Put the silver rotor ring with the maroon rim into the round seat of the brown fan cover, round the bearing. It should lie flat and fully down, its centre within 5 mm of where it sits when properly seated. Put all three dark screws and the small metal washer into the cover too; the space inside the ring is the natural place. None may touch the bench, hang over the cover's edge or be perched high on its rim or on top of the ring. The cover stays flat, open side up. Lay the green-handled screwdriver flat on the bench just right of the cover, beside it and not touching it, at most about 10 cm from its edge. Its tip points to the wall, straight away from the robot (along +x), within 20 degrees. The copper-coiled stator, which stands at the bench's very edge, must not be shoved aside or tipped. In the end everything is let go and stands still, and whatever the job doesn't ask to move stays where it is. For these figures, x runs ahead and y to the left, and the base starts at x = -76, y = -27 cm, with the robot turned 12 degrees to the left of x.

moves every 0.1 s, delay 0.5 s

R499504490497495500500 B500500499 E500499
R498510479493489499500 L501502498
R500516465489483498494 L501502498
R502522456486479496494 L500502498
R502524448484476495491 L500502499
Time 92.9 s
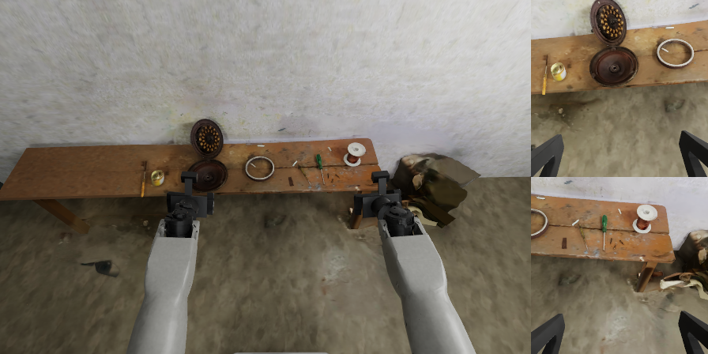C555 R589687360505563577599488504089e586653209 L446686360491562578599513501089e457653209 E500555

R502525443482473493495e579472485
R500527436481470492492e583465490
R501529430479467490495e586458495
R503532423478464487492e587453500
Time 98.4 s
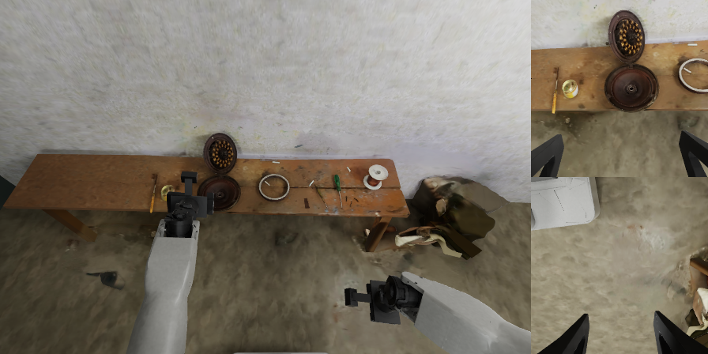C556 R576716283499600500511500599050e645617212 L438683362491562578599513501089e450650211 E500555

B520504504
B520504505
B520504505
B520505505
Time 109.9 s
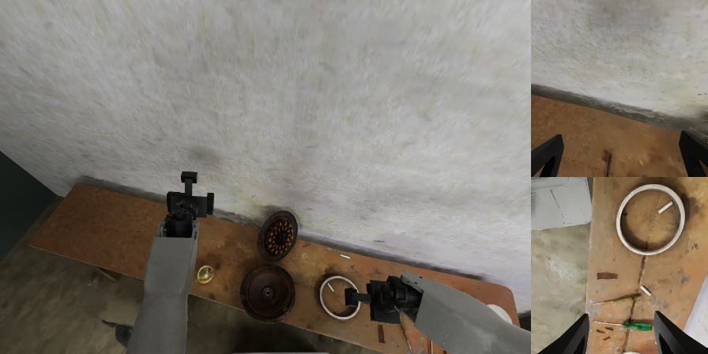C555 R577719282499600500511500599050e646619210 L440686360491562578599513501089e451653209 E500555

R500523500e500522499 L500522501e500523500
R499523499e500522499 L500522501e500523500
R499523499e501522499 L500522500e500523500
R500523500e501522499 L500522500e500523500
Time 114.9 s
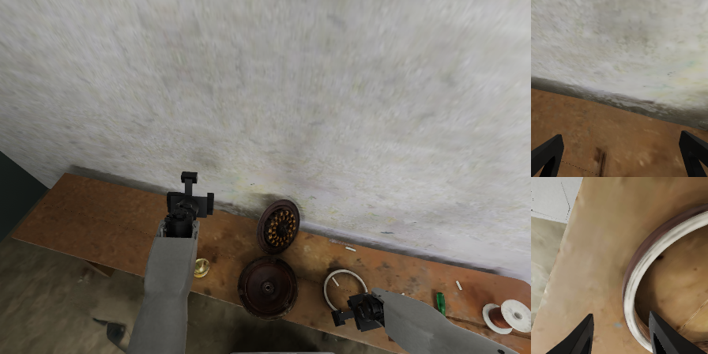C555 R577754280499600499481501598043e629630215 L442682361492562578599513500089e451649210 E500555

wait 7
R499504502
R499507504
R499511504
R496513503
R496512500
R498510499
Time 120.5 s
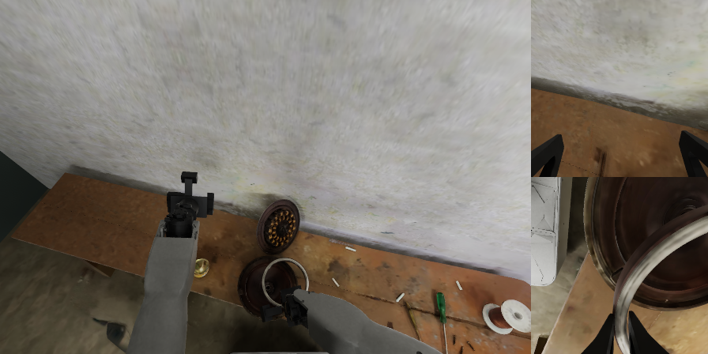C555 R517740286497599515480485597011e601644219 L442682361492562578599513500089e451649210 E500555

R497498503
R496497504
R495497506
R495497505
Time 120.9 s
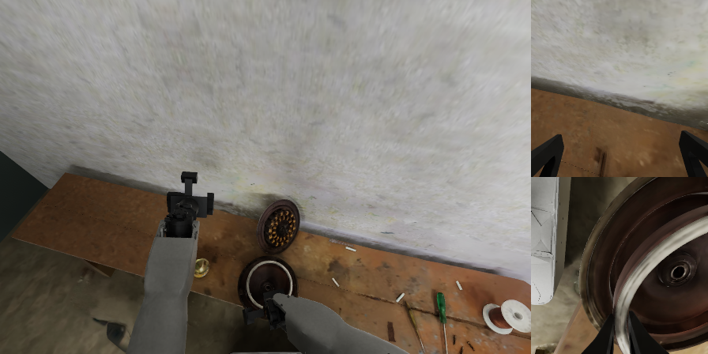C555 R507744286496599516480483597011e590647219 L442682361492562578599513500089e451649210 E500555

R497498504
R498499503
R500500502
hold
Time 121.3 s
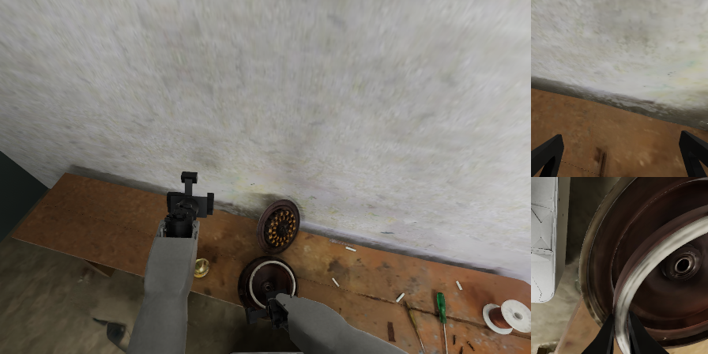C555 R508745286497599516481484597011e590647218 L442682361492562578599513500089e451649210 E500555

hold
hold
hold
R493505502
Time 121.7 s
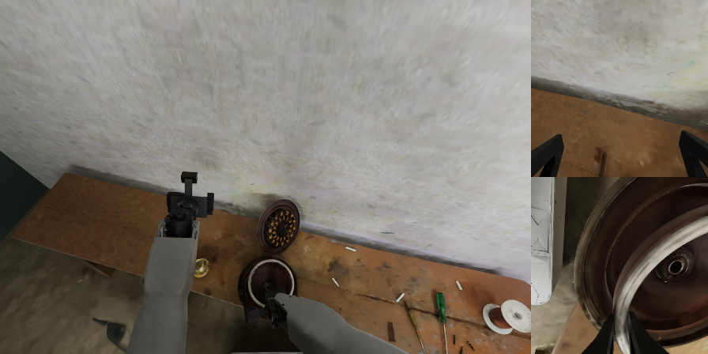C555 R507744286496598517481482597011e589647218 L442682361492562578599513500089e451649210 E500555

R487510502
R488513501
R493514500
R499515499e486504492
R503517498e487504490
R502514491
R499511483
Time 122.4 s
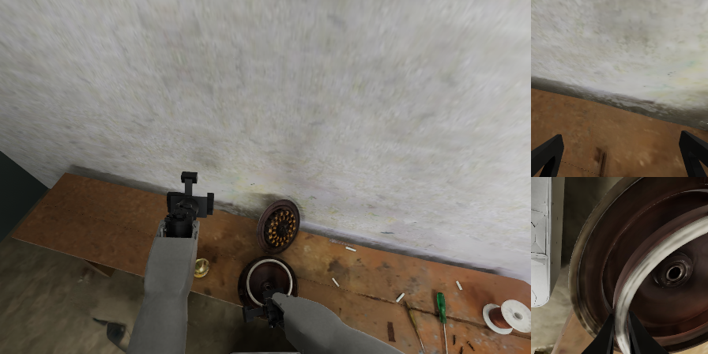C555 R505746287496598518481482596011e587648218 L442682361492562578599513500089e451649210 E500555

R500507483
R501505483498499500490
R501503488496499499490
R502503492495500499490e495502496
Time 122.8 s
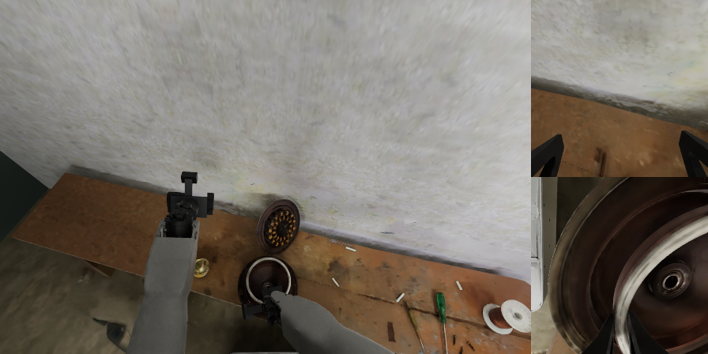C555 R505750290496598519482480596011e582649216 L442682361492562578599513500089e451649210 E500555

R502503494493500498490e492502498
R499504493492500498490
R498504494492500499490
R499504497492500499490
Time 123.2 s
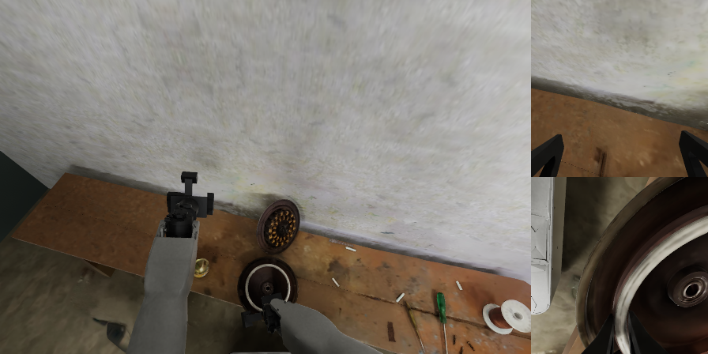C555 R504752284496598518481482596011e582649214 L442682361492562578599513500089e451649210 E500555

R500504497493500498490
R499503499493500498490
R499502499495500499490
R499502498
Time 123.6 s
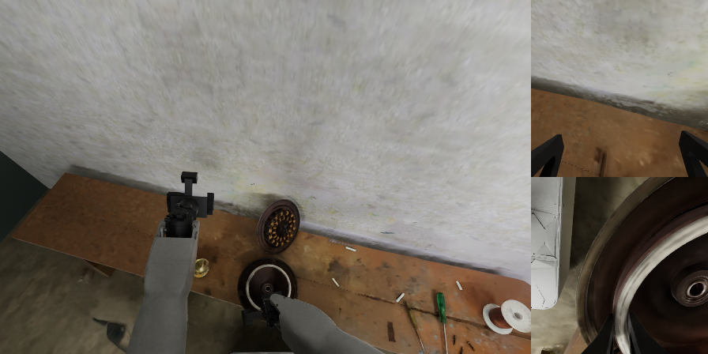C555 R505752284497599511481489597011e580649215 L442682361492562578599513500089e451649210 E500555

R500502496e497502496
R500503494e498502495
R499503493
R500503493
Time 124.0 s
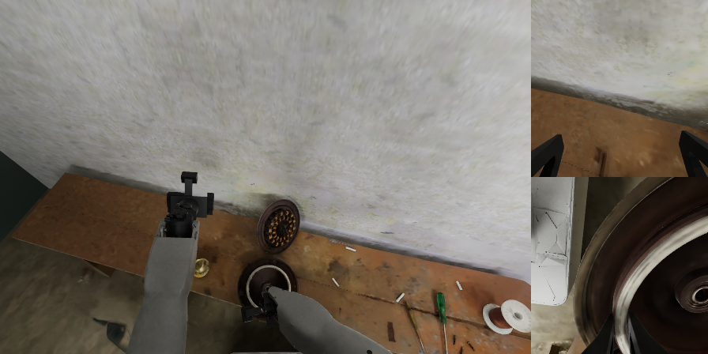C555 R505752285499600504481496598011e578649218 L442682361492562578599513500089e451649210 E500555

R501503496
R501503497
R501502498
R500502498
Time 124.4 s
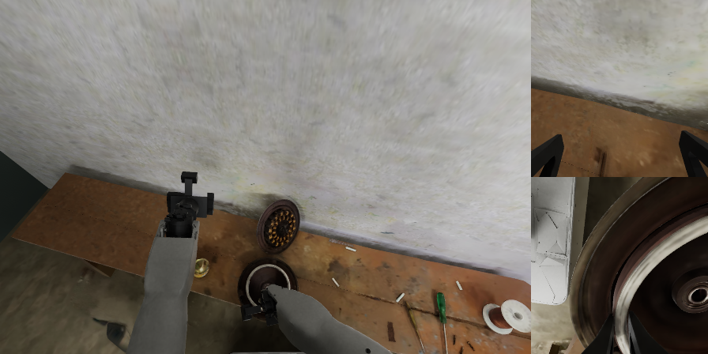C555 R505752285499600503480497598011e577649218 L442682361492562578599513500089e451649210 E500555

R500501499
R500501499
hold
R500501499500500500514
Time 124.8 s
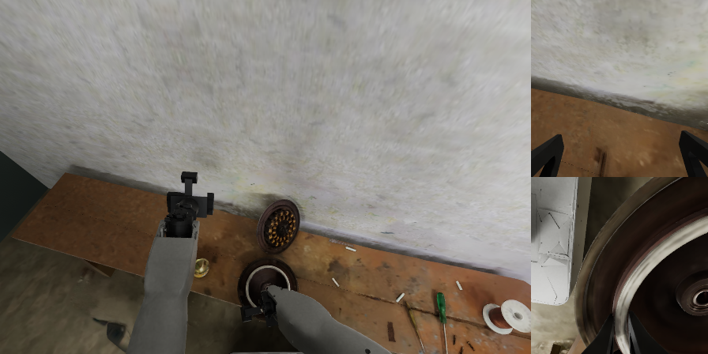C555 R505752284499600502480498598011e577649218 L442682361492562578599513500089e451649210 E500555

R500501499500500500512
R500501499500500500510
R502503499
R503504499
R503503499
R505489499
R508475499
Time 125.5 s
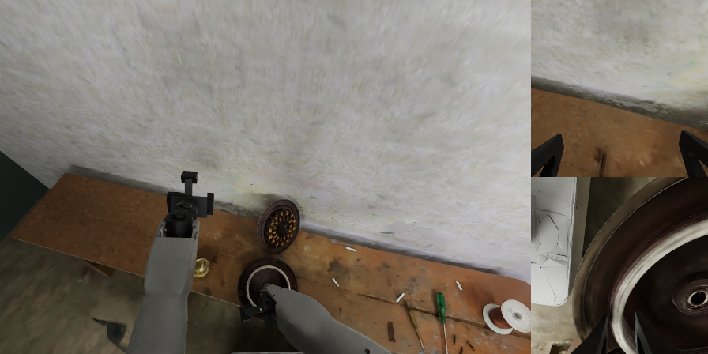C555 R504751285499600503480497598021e577649218 L442682361492562578599513500089e451649210 E500555

R529473502500500503500
R552480502500500504500
R574494500498500504506
R583504496497500504506
R582506496498501504506
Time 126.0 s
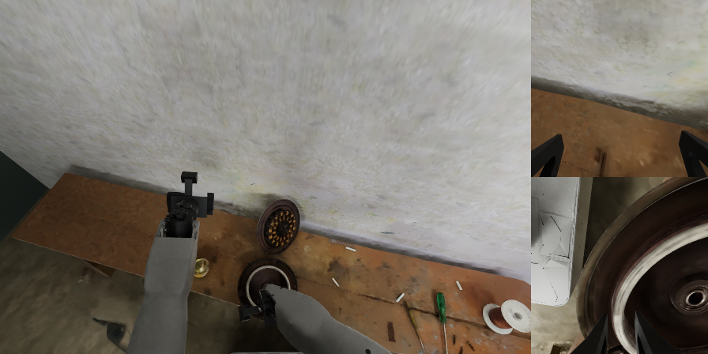C555 R503748285498600502480498598021e579649218 L442682361492562578599513500089e451649210 E500555

R579504497499502504500
R575503497499515505505
R575503498499529505500
R573505493499535505506
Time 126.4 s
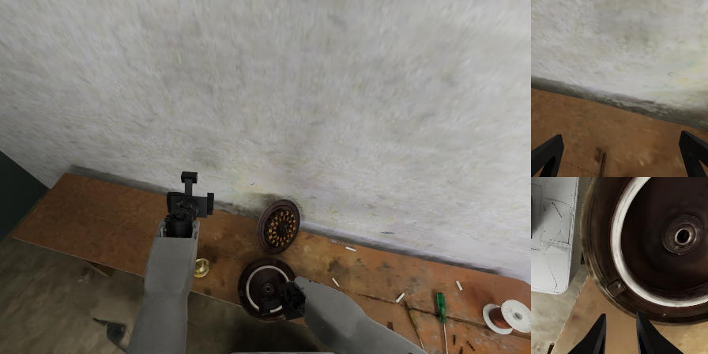C555 R521740287491600501480497598025e596646214 L442682361492562578599513500089e451649210 E500555

R569507488499534505500
R568508486499535506505
R569508488500535506500
R569507491501535504505
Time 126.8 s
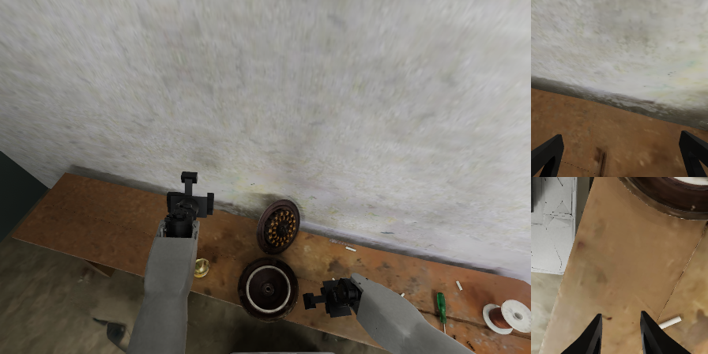C555 R553740289483599503496497600030e614639205 L442682361492562578599513500089e451649210 E500555

R566507490500535503500
R564508490499536502505
R564508493498536501500
R563508495498535501506
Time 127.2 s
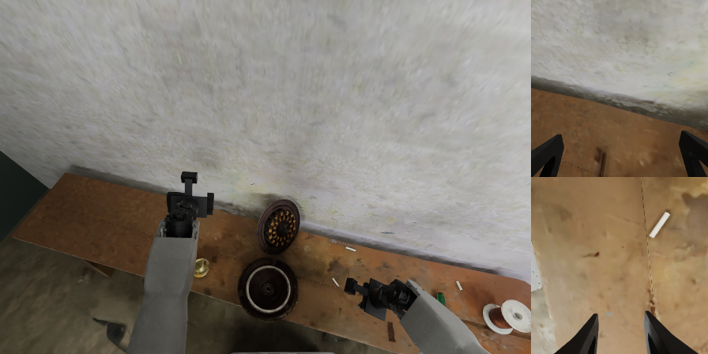C555 R582739290478597514545497589036e618636190 L442682361492562578599513500089e451649210 E500555

R564507497499535501500
R565509498500536501505
R564512501500536501500
R553518504500531501500e483515533
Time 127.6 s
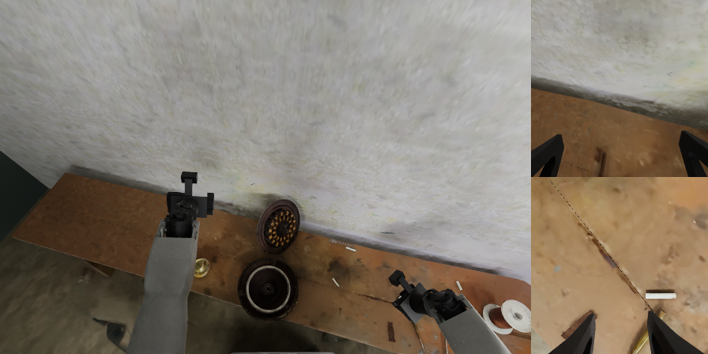C555 R613740289485596525583498555041e612636180 L442682361492562578599513500089e451649210 E500555

R543522506500526501500e489512538
R525524505500516501500
R514524504500509501500
R502515503500503501500
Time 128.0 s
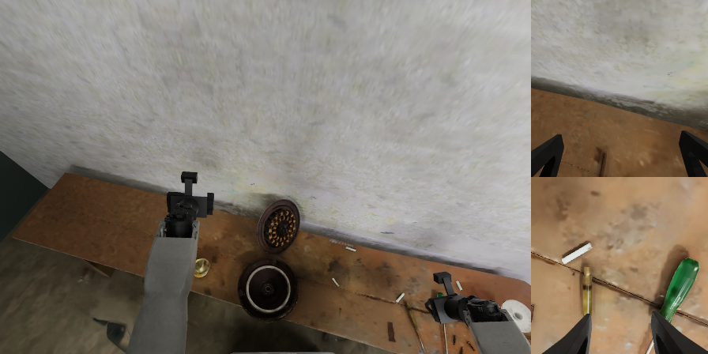C555 R642742286499596528600499507047e603640183 L442682361492562578599513500089e451649210 E500555

R500507501
R500501502
hold
hold
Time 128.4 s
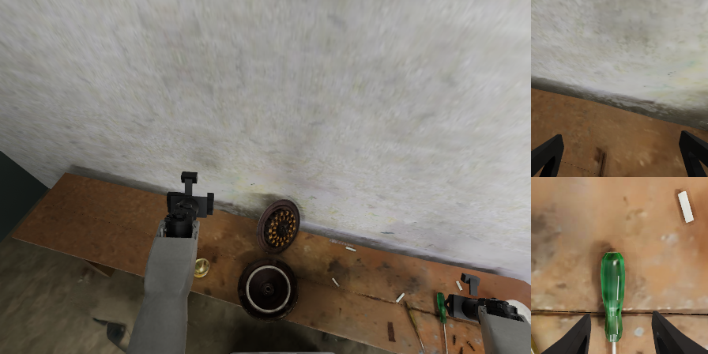C555 R660749286507596527597500475047e599644194 L442682361492562578599513500089e451649210 E500555

R501501500
R501501501
hold
R498505501
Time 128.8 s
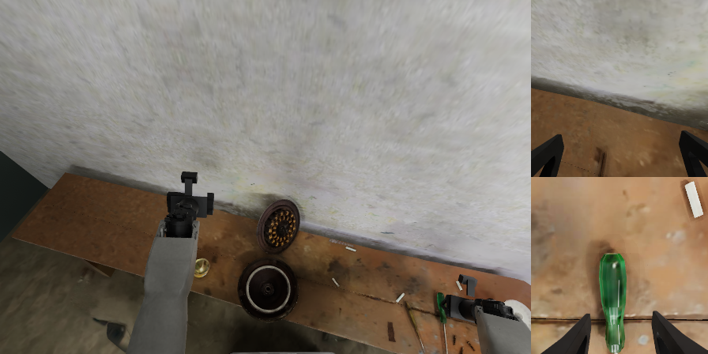C555 R659752286506596526596501474047e599645197 L442682361492562578599513500089e451649210 E500555

R496509503500498500500
R494514504500497500500
R494518503500497500500
R497517502
R498516501
R499513501
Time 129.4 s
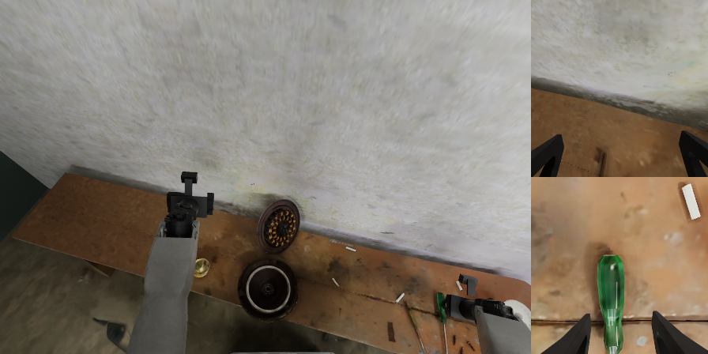C555 R660753287507596527596500474047e599645198 L442682361492562578599513500089e451649210 E500555

R500510501
R501506501500500500460
R500503501500500500460
R500502501500499500467
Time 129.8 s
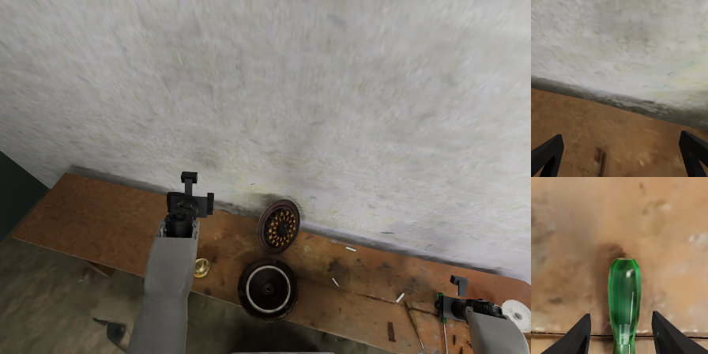C555 R657759287506596527597501476047e599645201 L442682361492562578599513500089e451649210 E500555

R500502500500499500475
R499502500500500500475
R499501500499500500475
hold
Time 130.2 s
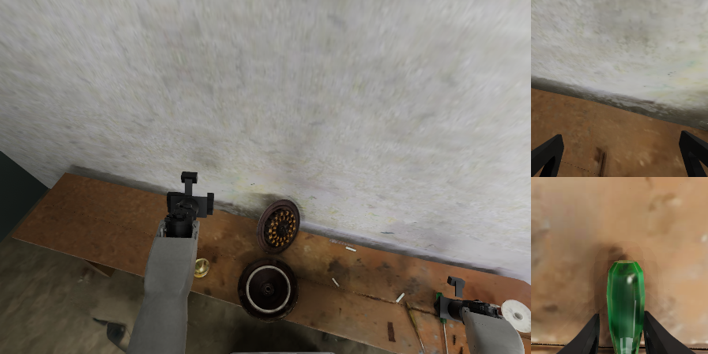C555 R657762287506596527597501476030e599645204 L442682361492562578599513500089e451649210 E500555

hold
hold
hold
hold
hold
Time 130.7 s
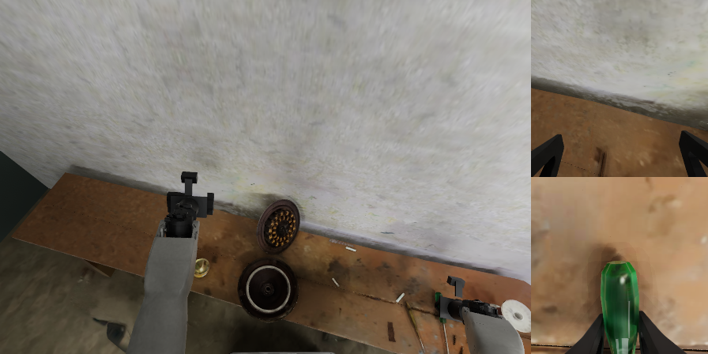C555 R657762288506596527597501477026e599645204 L442682361492562578599513500089e451649210 E500555

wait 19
R499489500
R499476500501499500490
R488465501501490500490
R478463495500483500490
R466474492499474500490
R457486493500468500490
R455494495500465500490
R456497498501465499490
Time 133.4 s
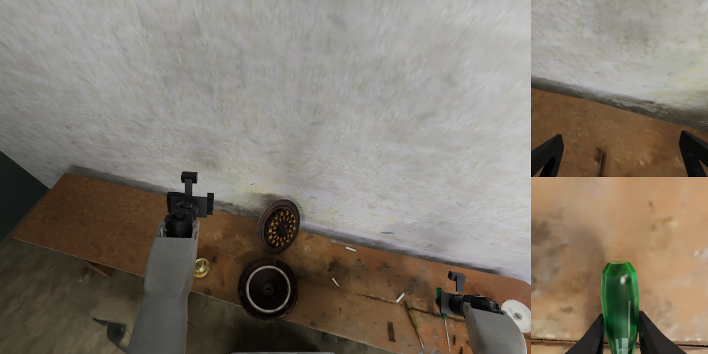C555 R655755291505596528598500479026e599645200 L442682361492562578599513500089e451649210 E500555

R458498499501465499490
R456497500500465500490
R455497500500464500490
R456497502501464500490
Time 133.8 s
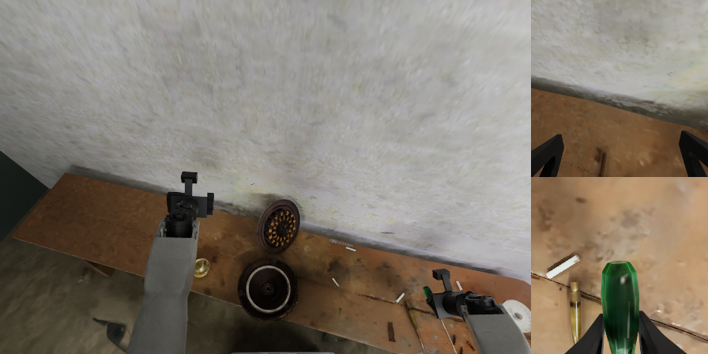C555 R639746289494596527598501517026e606640188 L442682361492562578599513500089e451649210 E500555

R456495507502465500490
R456495508501465500490
R455496507501465500490
R454496507501465500490
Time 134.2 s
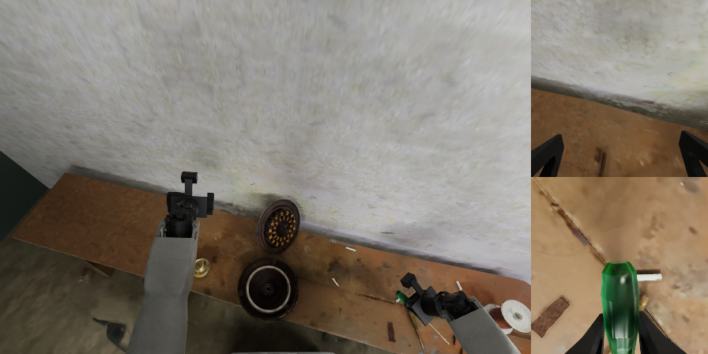C555 R618747287482596521577501563026e616636186 L442682361492562578599513500089e451649210 E500555

R453496508501465500490
R452496508501465501490
R452495510501465501490
R452496509501466501490
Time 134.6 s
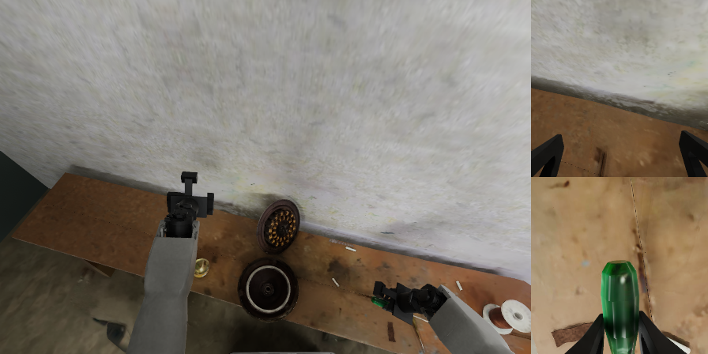C555 R598747287474596509536501593026e623633193 L442682361492562578599513500089e451649210 E500555

R451496509501466501490
R448497508501465501490
R447500507500465501490
R448501508500466501490
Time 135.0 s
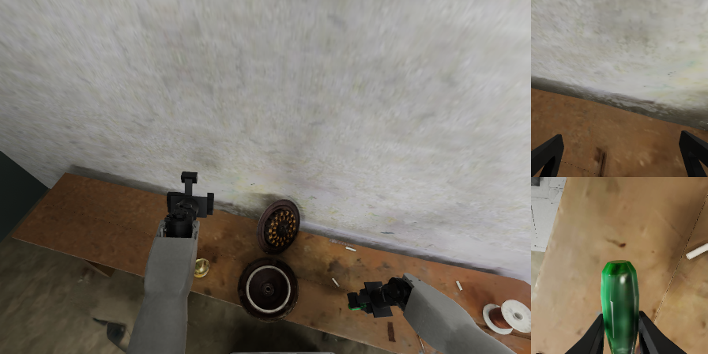C555 R578746287472596495485501599026e623634204 L442682361492562578599513500089e451649210 E500555

R452511508501469500490
R456520508501471500490
R470529505500481501490e466508529
R481532505500491501490
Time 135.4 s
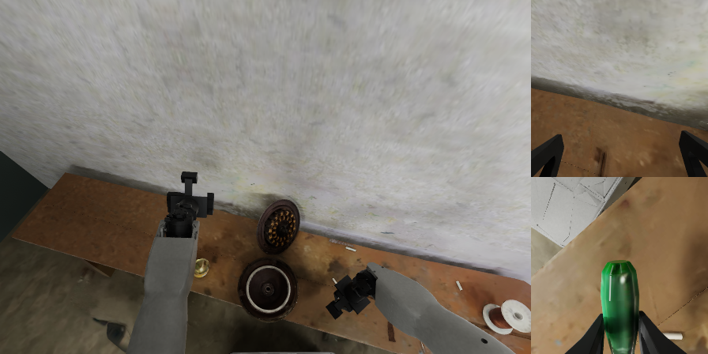C555 R559746288478596483439500579026e618637217 L442682361492562578599513500089e451649210 E500555

R493526505
R502520503
R501510501500500501525
R499504500500500501525
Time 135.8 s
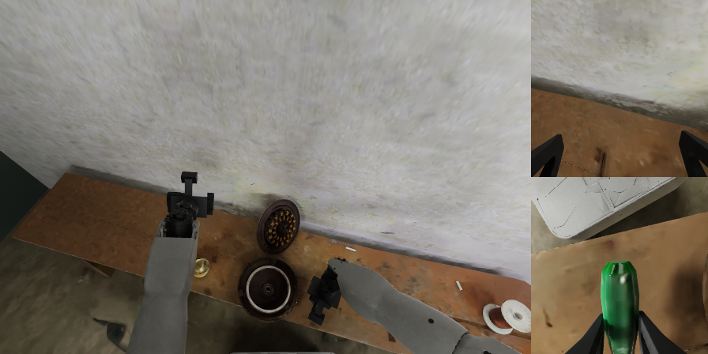C555 R541752288487596475411500546026e606641229 L442682361492562578599513500089e451649210 E500555

R499501499499500500522
R499501499499500500505
hold
hold
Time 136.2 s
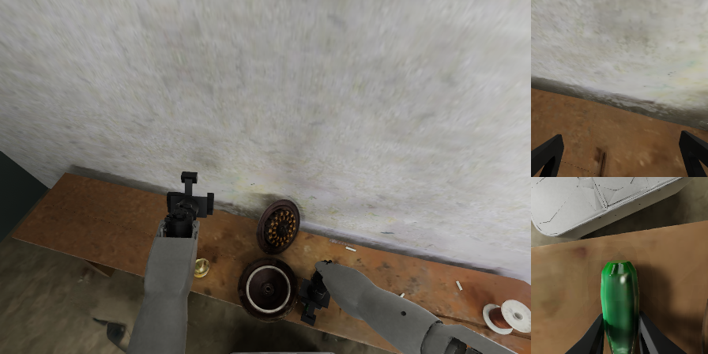C555 R538761289488596475409499541027e597642235 L442682361492562578599513500089e451649210 E500555

hold
hold
hold
hold
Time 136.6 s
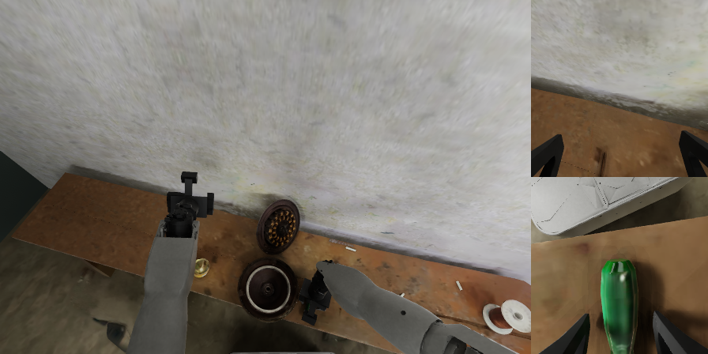C555 R539762290488596475409499541049e597642235 L442682361492562578599513500089e451649210 E500555

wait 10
R501488500
R501475500
R509461499502500501500
R526456496503500499500
R552474487505500497500
R567493481506500496500
R550503484503501497500
R549505483503501498494
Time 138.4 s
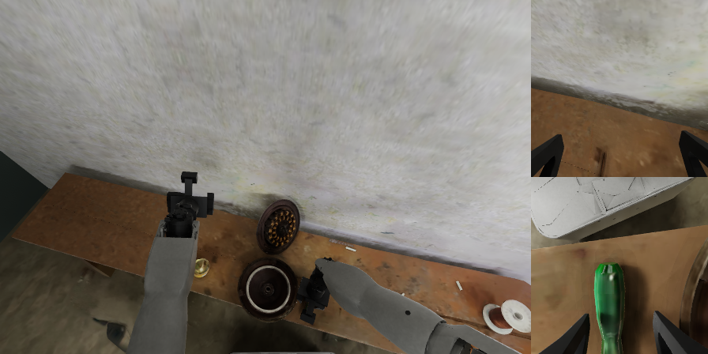C555 R536754290487596474408498540049e602641233 L442682361492562578599513500089e451649210 E500555

R553505485506500499494
R563504483507500498493
R576506481506501495500
R579508478506502495500
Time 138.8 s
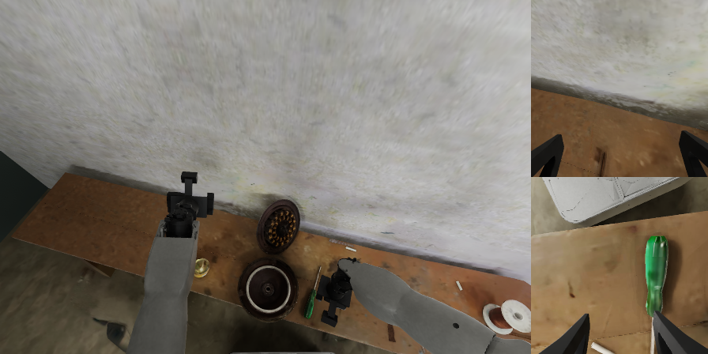C555 R555744287491598480408499540049e619635226 L442682361492562578599513500089e451649210 E500555

R572507479506502496500
R569505481506502497494
R569505481507503497494
R571505481504503497494
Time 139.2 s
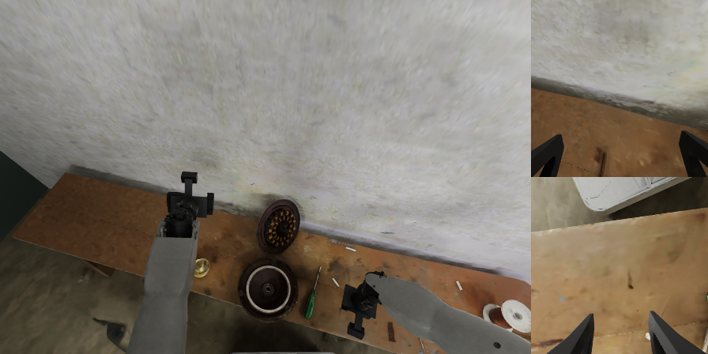C555 R574745282492599488408498540042e632627219 L442682361492562578599513500089e451649210 E500555

R572506478501502498500
R571506481
R573505482500502499500
R572507482500503499495
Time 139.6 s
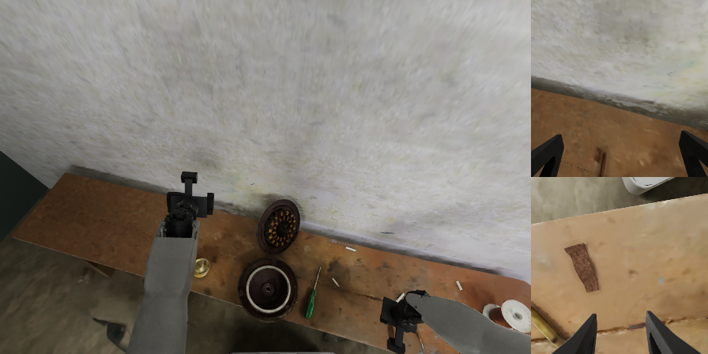C555 R602747275497600497409498542036e646616212 L442682361492562578599513500089e451649210 E500555

R569509481500502499495
R560513482499501499495
R550517485499502499500
R532520491
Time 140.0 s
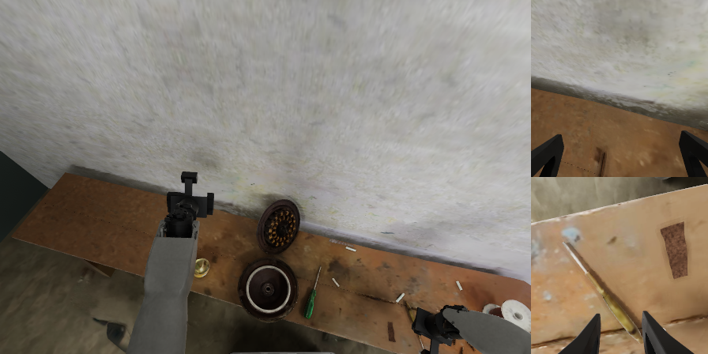C555 R628750268498600500411498545032e653608208 L442682361492562578599513500089e451649210 E500555

R512523495
R497514502
R494506505
R496501503
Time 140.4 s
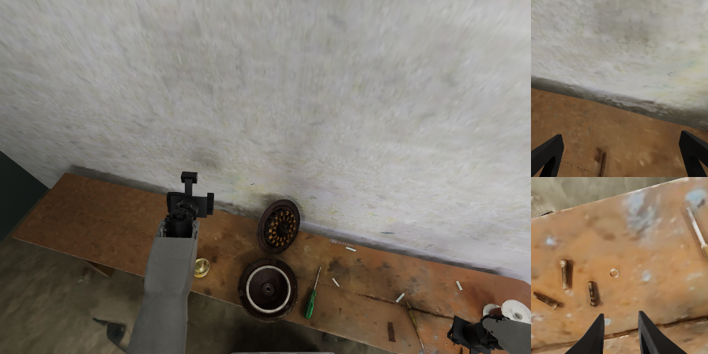C555 R655753261500600500412500548026e655605207 L442682361492562578599513500089e451649210 E500555

R499500502
hold
hold
hold
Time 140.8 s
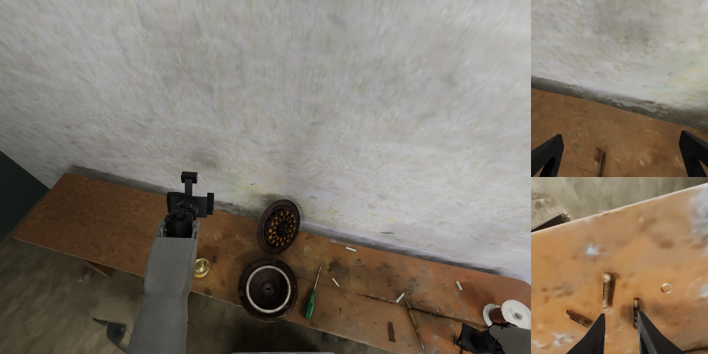C555 R661760258500600499413501549025e652609208 L442682361492562578599513500089e451649210 E500555

R500501503
R500503505
R499504507501501501500
R499505507500502500500
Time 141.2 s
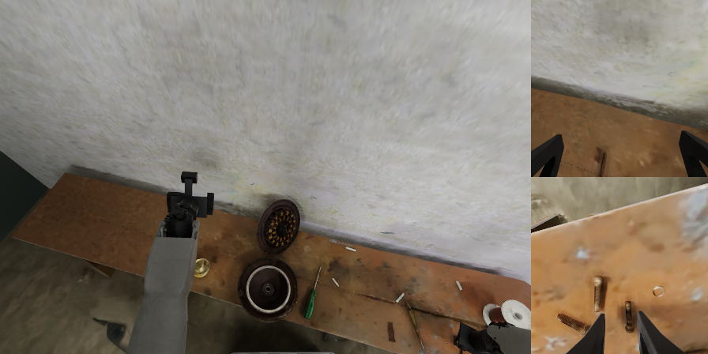C555 R660760258500600499413500549025e651610208 L442682361492562578599513500089e451649210 E500555

R498507505
R495508505500502501500
R497508504
R499508501
